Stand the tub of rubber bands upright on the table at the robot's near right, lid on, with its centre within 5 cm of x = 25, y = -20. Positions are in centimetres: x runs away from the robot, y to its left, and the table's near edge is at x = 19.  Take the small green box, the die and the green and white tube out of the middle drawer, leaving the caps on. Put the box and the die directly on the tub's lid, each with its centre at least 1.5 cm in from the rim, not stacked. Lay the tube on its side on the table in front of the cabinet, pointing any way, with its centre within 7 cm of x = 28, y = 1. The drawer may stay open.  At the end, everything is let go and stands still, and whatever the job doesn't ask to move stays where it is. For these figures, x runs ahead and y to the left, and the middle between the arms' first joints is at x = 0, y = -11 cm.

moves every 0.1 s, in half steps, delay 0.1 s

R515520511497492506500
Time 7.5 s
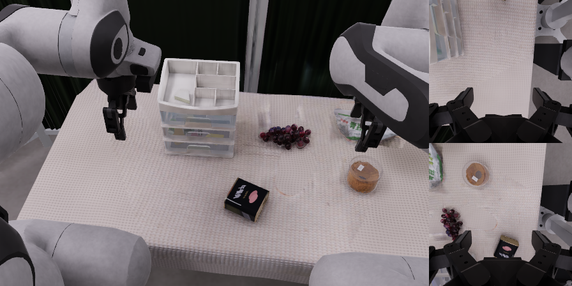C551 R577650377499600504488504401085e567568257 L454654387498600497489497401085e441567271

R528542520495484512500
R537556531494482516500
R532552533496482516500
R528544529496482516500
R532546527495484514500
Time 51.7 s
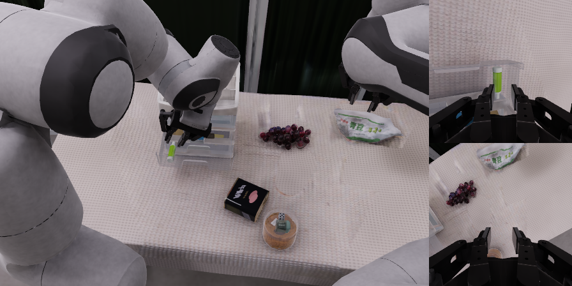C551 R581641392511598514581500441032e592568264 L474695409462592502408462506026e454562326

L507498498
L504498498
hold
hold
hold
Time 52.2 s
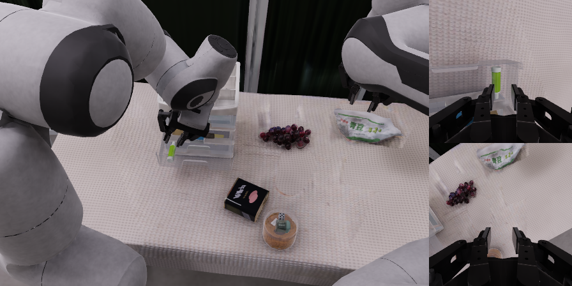C551 R581641392511598514581500441032e592568264 L474695409462593502408462506026e454563326

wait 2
L497518500500500497500
L494536500500500494500
L493550502501498493500
L493548505501500493500
L497534506
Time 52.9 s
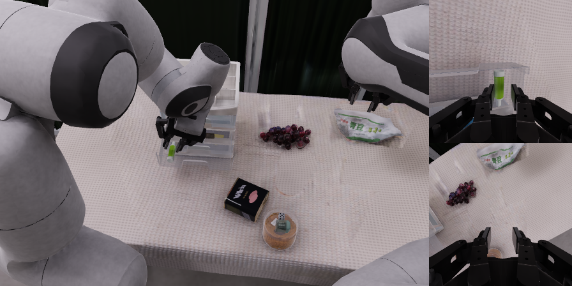C551 R581641392511598514581500441032e592568264 L473702409466594502406466506026e455563329

L497528503
L500516503500500497500
L503508503
L513500501499500486500
L525500499498500479500
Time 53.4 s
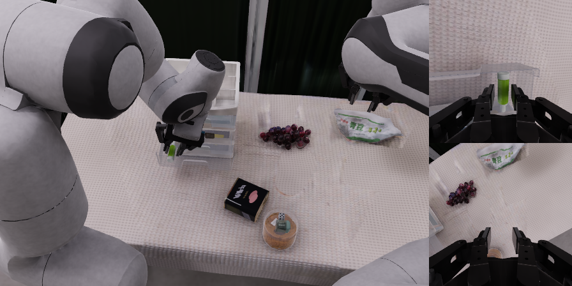C551 R581641392511598514581500441032e592568264 L473706409470595502405470506026e455565332

L514502497498500479500
L499506499498500485500
L494508500501500487500
L494506500500500489500
L499504499500500494474
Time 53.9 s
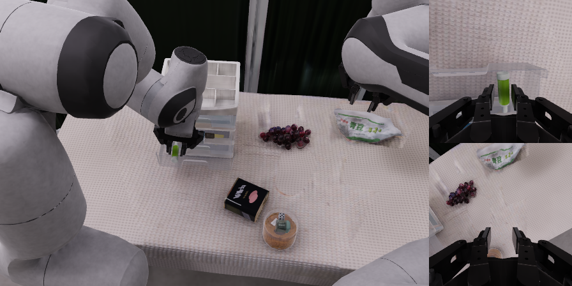C551 R581641392511598514581500441032e592568264 L475707409484599501401484506026e454564331

L500502500500500497474
L500502500501500501477
L500502500500500500482
L500470500500500500482
L500438500500500500482
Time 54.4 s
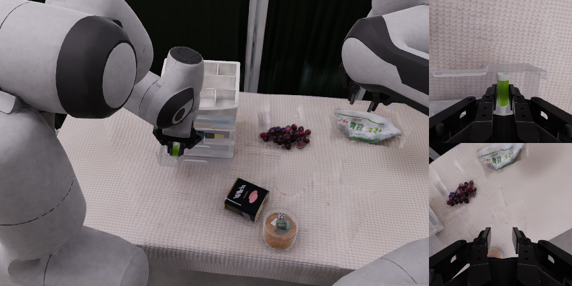C551 R581641392511598514581500441032e592568264 L475707409486599500401486506018e453564330

L499414499
L500418497
L501462499
L501492499
L501508499
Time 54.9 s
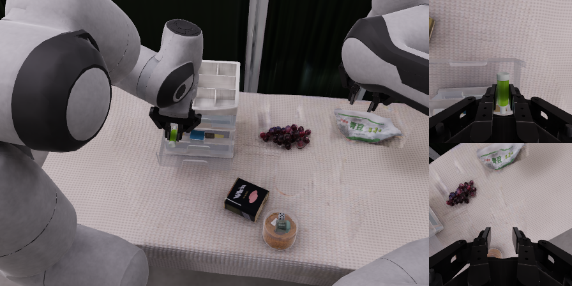C551 R581641392511598514581500441032e592568264 L475691409486599501401486506018e450561318

L501504501
hold
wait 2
L510500474500500497490
L518500445500500494490
L522500425501500493490
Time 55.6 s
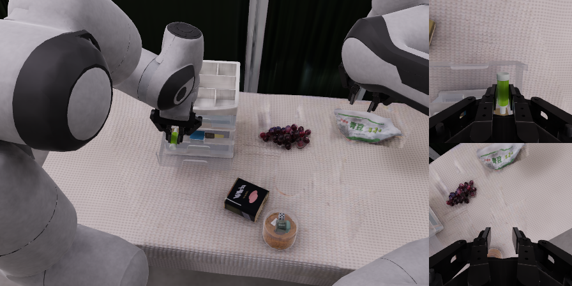C551 R581641392511598514581500441032e592568264 L476692406487599500401487506018e449561317

L520498428502500491490
L519500436500500492490
L520500434500500492490
L520500434500500492490
L520500434501500493490
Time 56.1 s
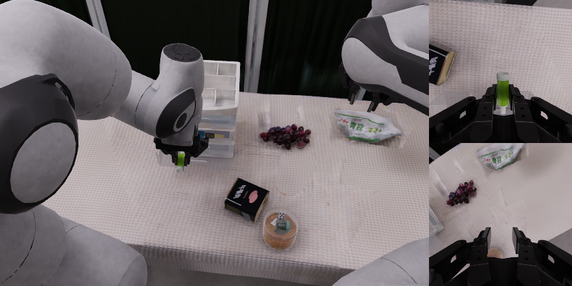C551 R581641392511598514581500441032e592568264 L481692388494600500400494506018e445560303

L517510443501500493490
L516516450501500493490
L511528461500500494490
L510534468
L509546478
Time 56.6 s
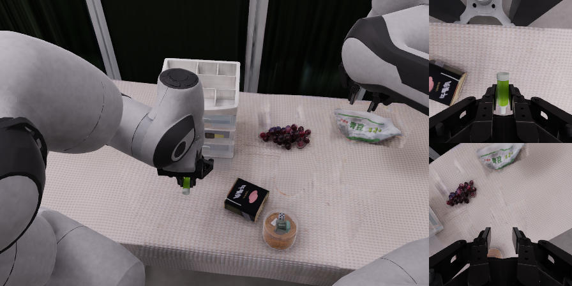C551 R581641392511598514581500441032e592568264 L485696375499600500400499506018e442560296

L508556483
L504564493
L503566500
L502562504
L500554503
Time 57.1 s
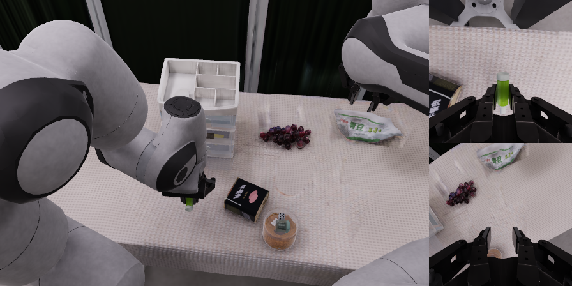C551 R581641392511598514581500441032e592568264 L486711372499600500400499506018e449560310

L500540503
L500520503
L500518503
L500518503
L500524500
